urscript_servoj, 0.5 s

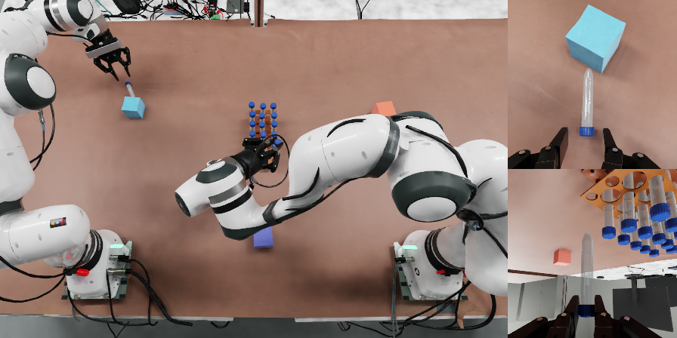R joints 59 44 29 -86 -63 68 -36, 299 -41 207, 64 -66 -40, 71 70 -2, 20. L joints 14 57 -17 -65 6 100 154, 667 543 59, -34 -16 -93, -43 90 1, 41. Camera -91 18 1045, 35 1 -94, 0 -100 -1
servoj([1.0232, 0.7732, 0.5105, -1.5028, -1.1010, 1.1869, -0.6213]) # right
rq_move(197) # right
servoj([0.2432, 0.9949, -0.2948, -1.1272, 0.1026, 1.7452, 2.6873]) # left
rq_move(137) # left

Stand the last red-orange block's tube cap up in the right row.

servoj([1.0256, 0.8522, 0.4991, -1.4851, -1.1207, 1.2296, -0.5692]) # right
rq_move(255) # right
servoj([0.2797, 1.0212, -0.3482, -1.1888, 0.1593, 1.8190, 2.6609]) # left
rq_move(136) # left
